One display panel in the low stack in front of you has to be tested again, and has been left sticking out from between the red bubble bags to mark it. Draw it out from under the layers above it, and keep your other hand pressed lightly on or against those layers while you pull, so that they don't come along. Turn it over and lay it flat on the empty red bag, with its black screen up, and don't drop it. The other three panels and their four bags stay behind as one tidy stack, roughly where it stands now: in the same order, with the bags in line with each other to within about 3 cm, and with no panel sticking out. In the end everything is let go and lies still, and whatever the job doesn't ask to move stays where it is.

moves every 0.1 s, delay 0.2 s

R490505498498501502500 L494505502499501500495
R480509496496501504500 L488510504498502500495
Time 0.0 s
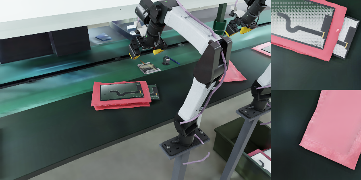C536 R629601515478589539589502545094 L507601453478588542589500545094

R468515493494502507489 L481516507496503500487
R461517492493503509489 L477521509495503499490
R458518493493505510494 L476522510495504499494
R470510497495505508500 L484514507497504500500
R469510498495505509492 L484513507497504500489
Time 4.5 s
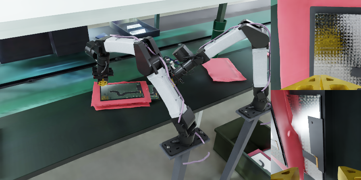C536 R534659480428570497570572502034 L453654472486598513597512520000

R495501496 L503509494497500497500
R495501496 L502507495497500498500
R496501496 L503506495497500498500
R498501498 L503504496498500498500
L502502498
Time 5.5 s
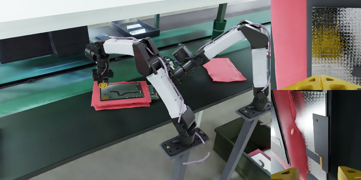C536 R533659479427568496568573502034 L454656470488599511598510520000

R495508497 L502509499
R490517495 L505518498
R485522495 L505521498
R483520498 L499512503502500503500
R481509503502502502500 L496504505504500505500
R478500506503502504500 L498507504503500504500
R478496506503502504500 L499510503503500503500
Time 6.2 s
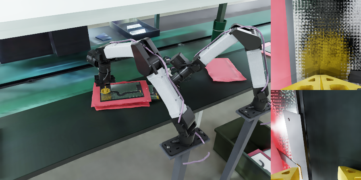C536 R530669476429570493570571502033 L456664468490599508598508520000

R480498504502502502500 L500512502
R484499504 L500512502
R487499503 L500511502
R492497503501502506500 L500511502
R494494504501502512500 L501511502
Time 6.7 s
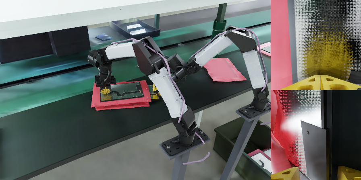C536 R524669477426567494567574502033 L456664468487599510597510520000

R496492503500502518493 L501511502
R497491503500502520493 L501511502
R497489502499501521493 L501511502
R494487502498500522500 L501511502
R494485502498499524494 L502511502
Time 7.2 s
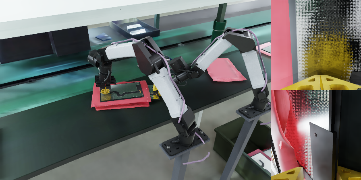C536 R523668477415553496553585502025 L456664468487599510597511520000

R494483502498499525500 L502511502
R495487502499500519479 L502511502
R496491502499500513481 L502511502
R495489503500500509491 L503511502
R496490504499501505492 L503511502
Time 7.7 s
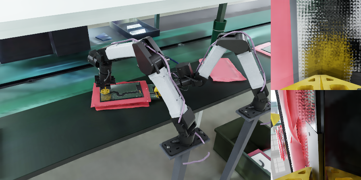C536 R523667476406534495534594502009 L455664468486599510597512520000

R496491504499501504492 L503511502
R496492504499501503492 L503511501
R496492504499501503492 L504511501
R496493504 L504511501
R496493503 L504511501
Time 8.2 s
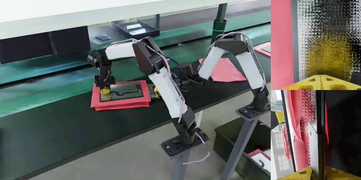C536 R523667476405531494531595501009 L455664468486598510597512520000

R497494503 L504511501
R497494503 L504511501
R497495503 L504511501
R497496503 L505511501
R497496503 L505511501
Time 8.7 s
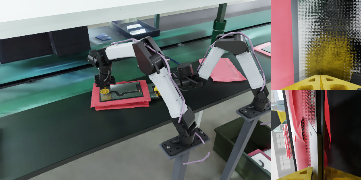C536 R523666476405530494530595501008 L455664468485598511597512520000

R497497503 L505511501
R498497502 L505511501
R498498501 L505511501
R499499501 L505511501
R499499501 L506511501499500497500
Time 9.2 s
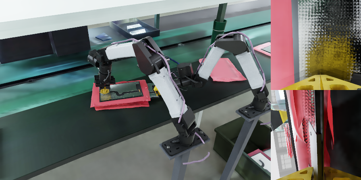C536 R522665477404529493529596501007 L455664468485598511597513520000

L506511501499500497500
L506511500499500497500
L506511500499500497500
L506512500499500497500
L506512500499500497500
R506501501 L506512499499500497500
R512501502 L506512499499500496500
R524501502 L506512499499500496500
R535501502 L507512499499500496500
R549501503 L507512500499501496500
R557500504500500496495 L507512500499501496500
R550504502500499495495 L507512500499500496500
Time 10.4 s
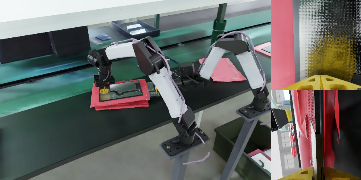C536 R526662477403525495525597501006 L454664469484598511597513520000

R551507500500499494496 L507513499498500496500
R553510499500498493497 L508513499498500496500
R550512497499498492497 L507513498498500496500
R552511497500497492498 L507514498498500496500
R552507495500497492498 L507513498498500496500
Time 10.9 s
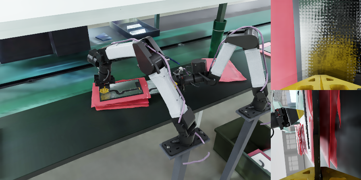C536 R541657480403522497522597500003 L454664469484598512597513520000

R548508494500497493498 L507513498498500496500
R547504493500496494498 L506512497498500497500
R544502492500496495498 L505512497498500497500
R544499491500496495498 L505511497498500497500
R533501490500495496498 L505510497498500497500
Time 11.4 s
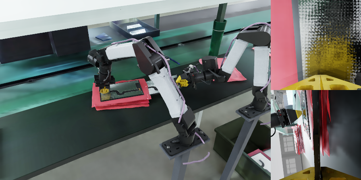C536 R555655482403526499526597499003 L454664469484598512597513520000

R527500489500495498498 L504510498498500497500
R525499488500494499498 L504510498498500497500
R526497487501494499498 L504509498498500497500
R523495487503494500498 L504509498498500498500
R518494486504493501498 L504509498498500498500
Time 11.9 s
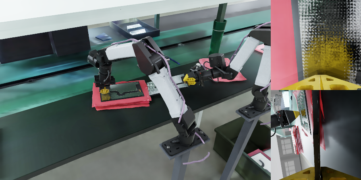C536 R564654483405530500530595495003 L455665469485598512597513520000

R515493485505492502498 L504509497498500497500
R514491486506491503498 L504508497498500497500
R514490487506491504498 L504508497498500497500
R514490486507491504498 L504508498498500497500
R511492485507491504498 L504508498498500497500
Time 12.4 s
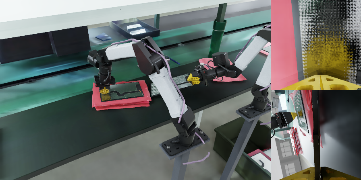C536 R568653483405532500532594492003 L455665469485598512597513520000

R508494484507491504498 L504508498498500497500
R506495485506492504498 L504508498498500497500
R506495485506492504498 L504508498498500497500
R505494486507492504498 L505508498498500497500
R505494486507492504498 L504508498498500497500
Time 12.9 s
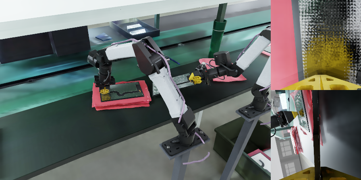C536 R570652483405532500532594492003 L454665469485598512597513520000

R504493489506493504498 L504508498498500497500
R501492493505495504498 L504508498498500497500
R500493497504497503498 L505508498498500497500
R499495499503498502498 L504508498
R500497500 L504508498498500497500
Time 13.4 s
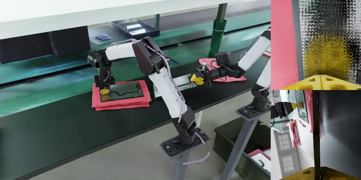C536 R571651480405530495530595498003 L454665469485598512597513520000

L504508498
L504508498
L504508498
L504508498
R506494508507503501498 L505500498499499497500
R512487514515505502498 L505492498
R516483519522507501498 L506477497502497498500
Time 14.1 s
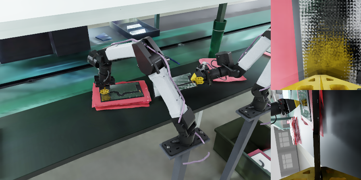C536 R571650480404528495528596501003 L454665469485598512597513520000

R517485520524507499498 L508463496504495498500
R513497514516506496498 L508464497505496498500
R514503514515506494498 L510450496508494500515
R515504515516507493498 L508436496512492502515
R513504513512506494498 L504436498512493505511
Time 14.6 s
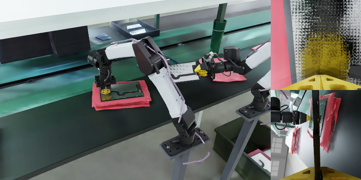C536 R576640486403522508523593527003 L457664467490599510597507522004

R513499515515507494498 L505430498514492506525
R514498516517508493498 L508430496515490506524
R512501514513507493498 L508441497513492505513
R513498516515508493498 L510439494515490506524
R514498517516508492498 L512437493517489506524
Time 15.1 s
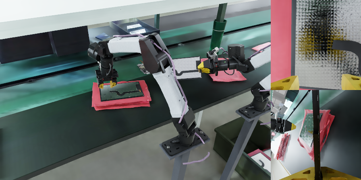C536 R582636491404521520528584546003 L461650465489598517595505532038

R512499515513507493498 L509444495515491506512
R513495517515508492498 L508438495517490508523
R513494518517508491498 L512437493518489508522
R511495516514507492498 L511445494516491507511
R512491519516508492498 L508446496516491508511
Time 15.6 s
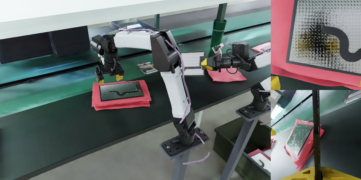C536 R587634495407522530536572559003 L466639460487596525591501543083

R513488520518509491498 L506450498515492508511
R516484523522510489498 L505460498512494507506
R517481524524510488498 L501463501511496507500
R517482524524510486498 L498466503510498508500
R518485523523511485498 L497468503509498508500
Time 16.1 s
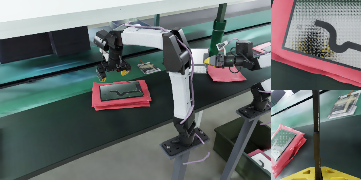C536 R592631500412521542547552571003 L470632458484594531587498550094

R519488522522511484498 L497468503508499508500
R520488522522511483498 L497468503508499508500
R520488522521511482498 L497470503508499508500
R520487522521511481498 L496475503506499507500
R521488521520511480498 L497484503504500504500
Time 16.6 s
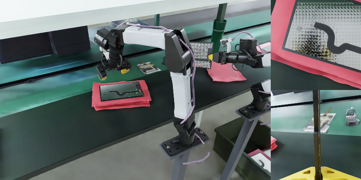C536 R599628505421522557561521577003 L470628458481592535586498551094

R522489520520511480498 L497494502
R523490519519511479498 L498500501
R523491518518511478498 L499502500
R523491518517511477498 L499502500
R523491518517511477498 L499503500
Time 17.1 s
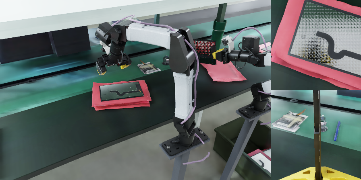C536 R606627510432525569568487572003 L469624458477589539586500551094

R524492517516511476498 L500503500
R525493516515511476498 L500504500
R525494516514511475498 L500504500
R526494515513511475498 L500504500
R526495515512511474498 L500504500
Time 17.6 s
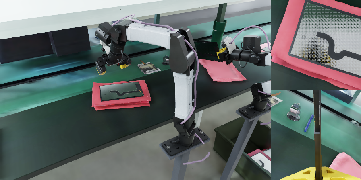C536 R613628514446528579565454561003 L469623459477589539586500551094

R526495514511511474498 L500503500
R526495513510510473498 L500502500
R527496513509510473498
R528497513508510472498
R528498512507510472498
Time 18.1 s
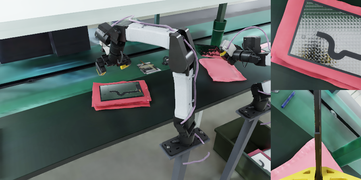C536 R621631517461533586550429550003 L469624459478590539586499551094

R528500511505509472498
R528502511504509471498
R527503510502509473498
R524503509501508475498
R521502508501508479498
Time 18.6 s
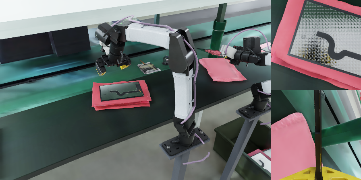C536 R629633520478537590525413542003 L469624459478590539586499551094

R516499506501507485498
R515498506500506488498
R514498505500506489498
R514499505499506488498
R515500505499506488498
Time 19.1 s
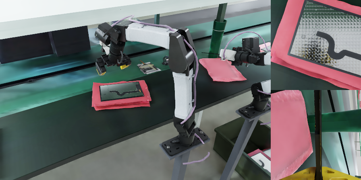C536 R633635521488539591509409540003 L469624459478590538586499551094

R515500505499506488498
R513499505499506491498
R510497504499506494498
R508496504500506497498
R507495503500505498498
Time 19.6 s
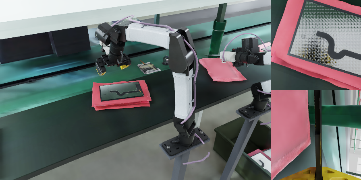C536 R636637522494541591499409541003 L469624459478590538586499551094

R506495503500505499498
R506495503500505499498
R505495503500504499498
R503495502500503500498
R501496501
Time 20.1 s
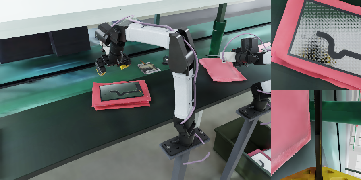C536 R637637522498542591498409542003 L469624459478590538586499551094

hold
hold
hold
hold
hold
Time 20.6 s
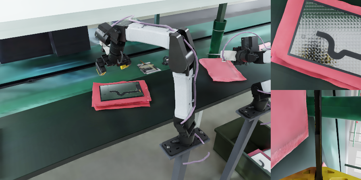C536 R638636523500542591499409542003 L469624459478590538586499551094

hold
hold
R499512501
R499524501
R499533500
R500539498
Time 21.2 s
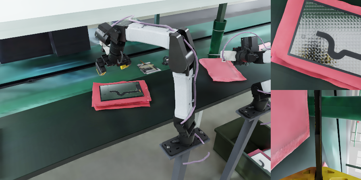C536 R638637523500542591499409542003 L469624459478590538586499551094

R500532499
R499522501504499502498
R500524496498499500514
R501528492492499500511
R501534488487499499512
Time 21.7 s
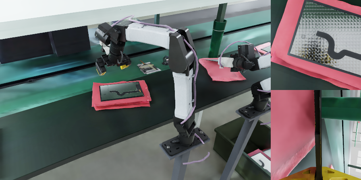C536 R638647524499541591500409541005 L469624459478590538586499551094

R501542486483499499500
R501547485480499498506
R501548485479498498500
R501546486479498499507
R501542488480499500505
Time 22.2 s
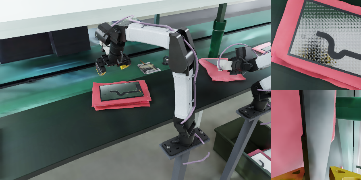C536 R638656522500552585500415552021 L469624459478590538586499551094

R501531489485499500507
R501521488489499500505
R502514480492499500505
R503513472493499499500
R503509466493498499507
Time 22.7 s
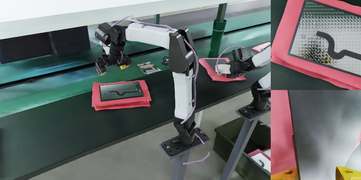C536 R637663522500561579500421561031 L469624459478590538586499551094

R504512461491498498506
R506504461488499496527
R508496464486500495524
R509481470485501494540
R509469475485501494534
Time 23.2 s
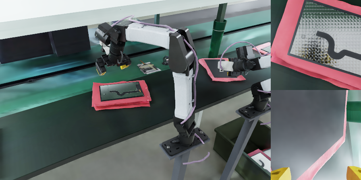C536 R636651516496556583503417556061 L469624459478590538586499551094

R509490476484500493520
R510516476483500493500
R509538477482499492500
R508538480484499493500
R506532483487499494500
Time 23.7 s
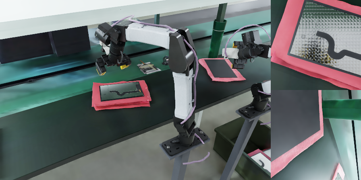C536 R637635514497556582503418557094 L469624459478590538586499551094

R505530485488499495500
R505527487490499495500
R503521490492499496500
R502512494495499498500
R500504497
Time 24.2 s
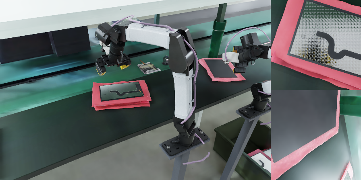C536 R638641510499564577500423564094 L469624459478590538586499551094

hold
hold
hold
hold
hold
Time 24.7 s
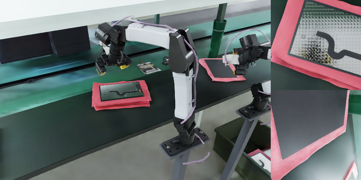C536 R639642509500566575499425566094 L469624459478590538586499551094

hold
hold
hold
hold
hold
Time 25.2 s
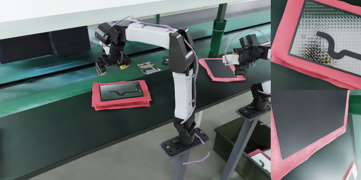C536 R638642509499566575499425566094 L469624459478590538586499551094

hold
hold
hold
hold
hold
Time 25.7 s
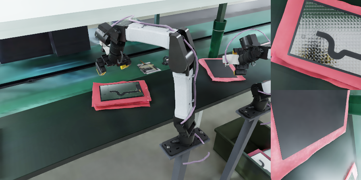C536 R638642509499566575499425566094 L469624459478590538586499551094

done
